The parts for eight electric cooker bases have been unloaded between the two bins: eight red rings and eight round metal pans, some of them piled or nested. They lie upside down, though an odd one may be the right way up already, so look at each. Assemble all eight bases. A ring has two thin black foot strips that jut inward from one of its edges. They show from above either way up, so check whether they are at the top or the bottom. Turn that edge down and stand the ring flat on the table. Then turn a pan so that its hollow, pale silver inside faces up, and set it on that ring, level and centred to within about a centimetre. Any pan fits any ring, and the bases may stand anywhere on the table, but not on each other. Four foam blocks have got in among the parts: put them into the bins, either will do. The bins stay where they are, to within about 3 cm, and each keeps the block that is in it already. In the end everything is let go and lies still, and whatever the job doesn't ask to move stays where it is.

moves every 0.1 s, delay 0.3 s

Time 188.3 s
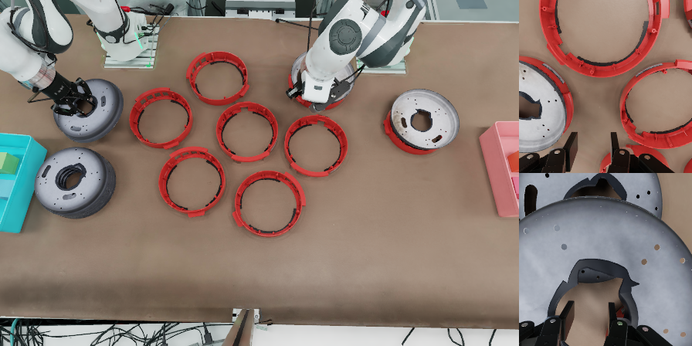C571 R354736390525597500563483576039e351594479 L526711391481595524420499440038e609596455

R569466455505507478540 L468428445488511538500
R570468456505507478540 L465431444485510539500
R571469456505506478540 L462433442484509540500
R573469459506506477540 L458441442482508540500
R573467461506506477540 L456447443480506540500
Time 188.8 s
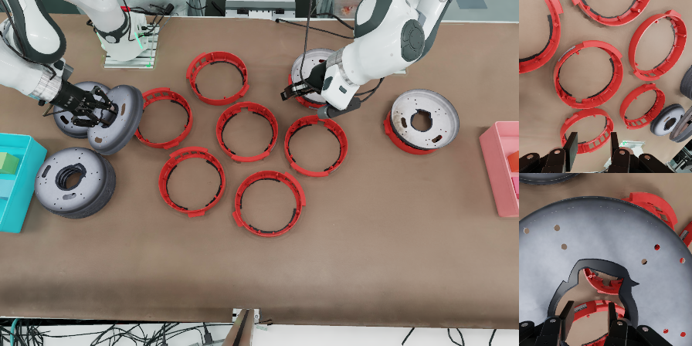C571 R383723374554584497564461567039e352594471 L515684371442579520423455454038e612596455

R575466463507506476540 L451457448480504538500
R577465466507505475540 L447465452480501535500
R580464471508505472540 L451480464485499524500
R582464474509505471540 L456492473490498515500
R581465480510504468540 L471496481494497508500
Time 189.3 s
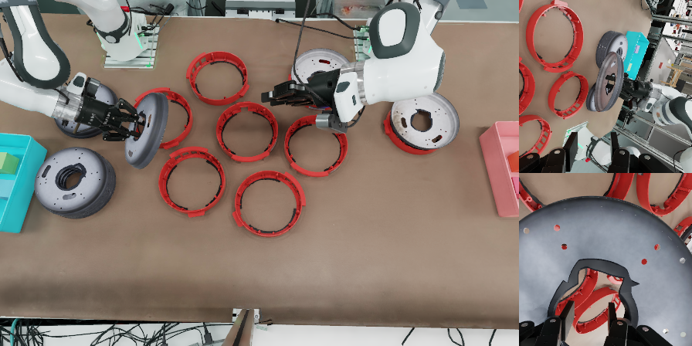C571 R413714360576565497555439557039e362596456 L499663354412546514452416476038e611598446

R581464484511504466540 L484495485495496505500
R574465491511503465540 L494494486496495504500
R566466496512502466540 L500494487496495503500
R550469501510500471540 L501495489497495503500
R537470503508500476540 L501496489497495503500
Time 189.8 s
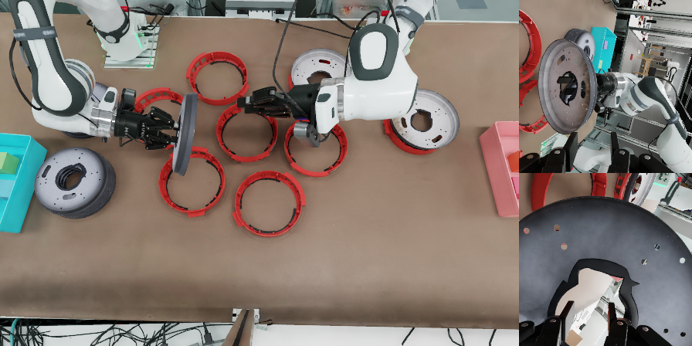C571 R446705352595531496530416545039e374601443 L486661349406533513465408484038e608603437

R518473500504500484540 L501497492497496502500
R505473498502500490540 L502499496498497501500
R496472497501500493540 L502501499
R494471497500500494540 L503501501
R494472498501499494540 L503502502
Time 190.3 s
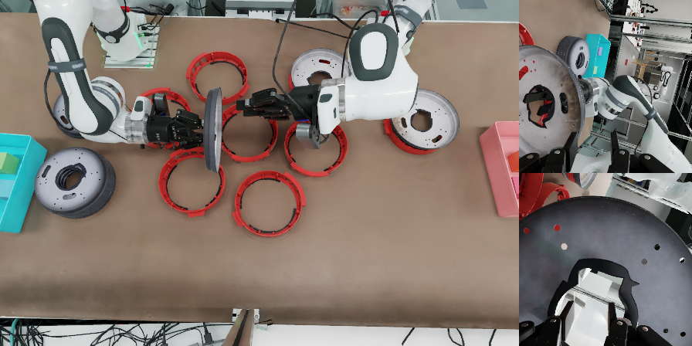C571 R466703353600505496506406535039e383608434 L486659346405531509468406485038e608603437

R495473500501499494540 L503502503
R496477501501499496540 L502501503
R497483502501500498540 L502500503
R499488504502500499540 L501499502
R500493506502499500540 L501498502
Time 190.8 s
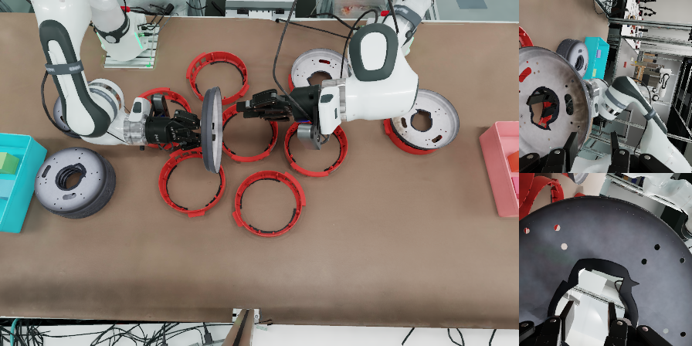C571 R465700352600501496502406535039e382609433 L486660346405530508469406485038e608603437

R499499506502499501540 L501498502
R498503506501499501540 L501498502
R498505504500500501540
R498505503500500501540
R499503501499499501540
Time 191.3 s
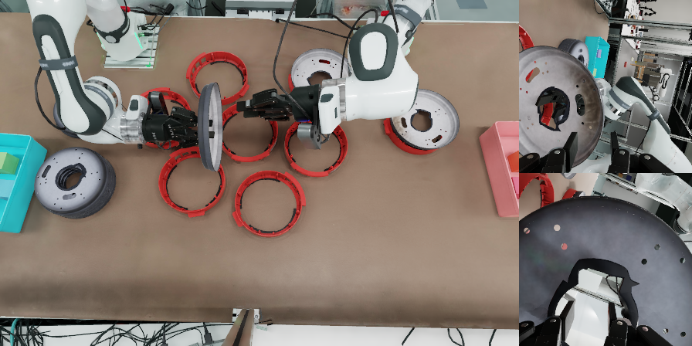C571 R465694352600498496499406534039e380607434 L486660346405530508469406485038e608602437

R499501500499499501540
R500500499499500501540
R500500498499500501540
R500500498499500501540
R500500499499500501540
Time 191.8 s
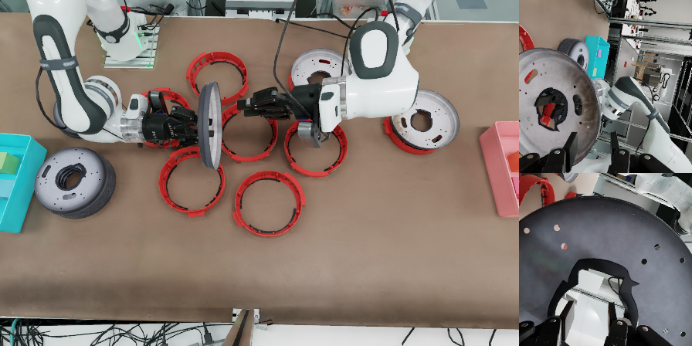C571 R464696353600498496500406533039e380607434 L486659347405531508469406485038e608602438

R500500499499500500540
R500501499499500500540
R501501499500500500540
R501501499500500500540
R501501499500500500540 L489504500
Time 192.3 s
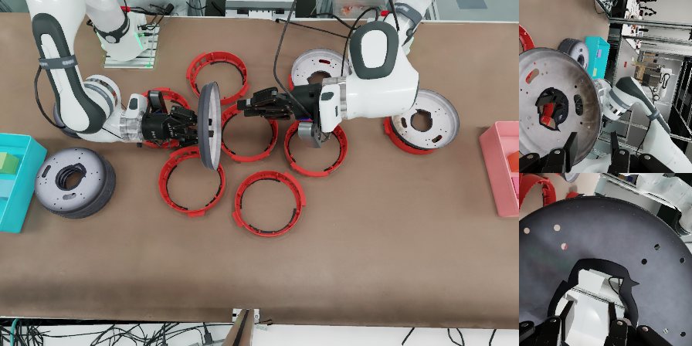C571 R464695353600499496500406534039e380607435 L486659347405531508469406485038e608602438

R501501499500500500540 L479507501501500500500
R501501499500500500540 L460513502
R500501499500500500540 L444518503502500501500
R500501499500500500540 L441518500
R501501499500500500540 L444516496502500502500
R501501499500500500540 L455512492
R500501500500500500540 L463508490
R500501500500500500540 L474503490
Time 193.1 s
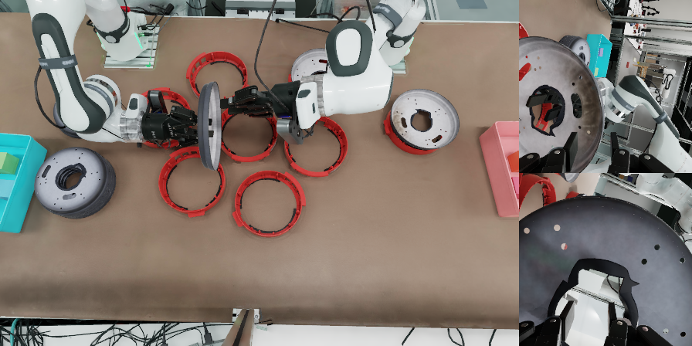C571 R464695353600499496500406534039e380607435 L474664350405532507467407485038e604604435

R500501500500500500540 L482500491
R500501500500500500540 L488499492
R500501500500500500540 L490499493
R500501500500500500540 L492500494
R500501500500500500540 L493502496
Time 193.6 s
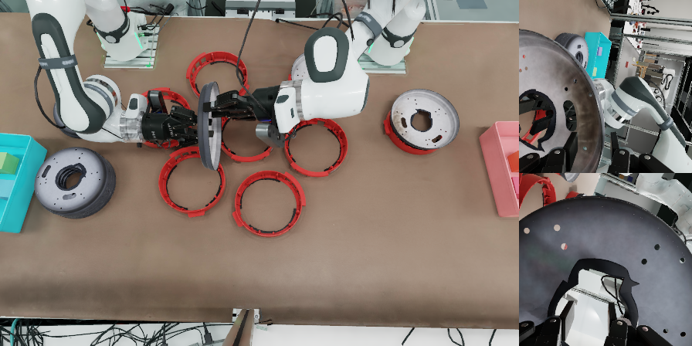C571 R464695353600499496500406534039e380607435 L465667350405531507469406484038e600609430

R500501500500500500540 L496503498500501500462
R500501500500500500540 L499502500500501499462
R500501500500500500540 L501501501500501499462
R500501500500500500540 L502500502500501499476
R500501500500500500540 L502500502500501499491
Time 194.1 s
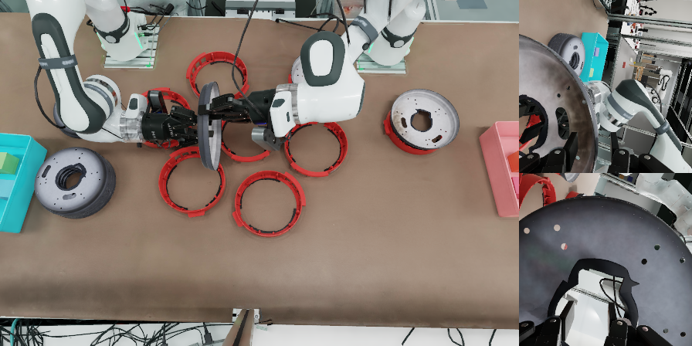C571 R464695353600499496500406534039e380607435 L463667348405529507470406483031e598610428

R500501500500500500540 L503500502
R500501500500500500474 L503500502
R500501500500500500474 L503500502
R500501500500500500474 L503500502
L503500502
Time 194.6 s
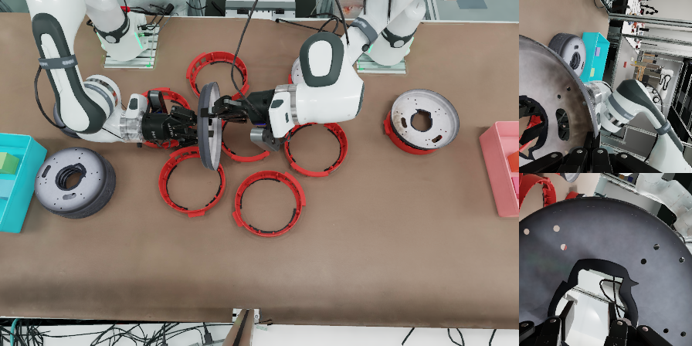C571 R464695353600499496500406534039e380607435 L463667348405530508469406483004e598611428

L503500502
R500501500500500500483 L502499501
L501498501
L501497502
R500500500 L500500500500500500497
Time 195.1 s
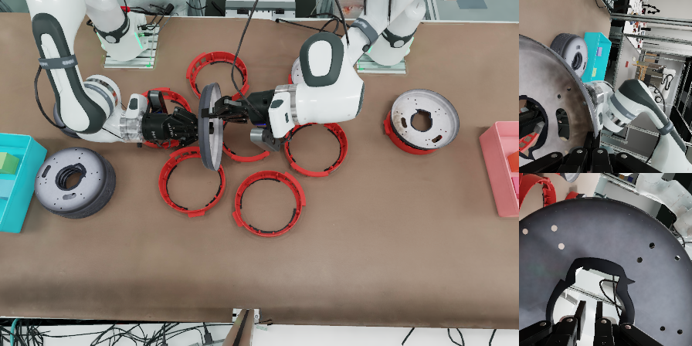C571 R464695353600499496500406534014e380607435 L463668348405531508468407484004e598611428

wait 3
R488500500 L511500500
R476500501 L523500500
R453501505500500503500 L541506502500500493497
R434502510500500505500 L556511506499501486497
R418502520500500512500 L562518511499501475497
R409500530500501518500 L561522516499501468497
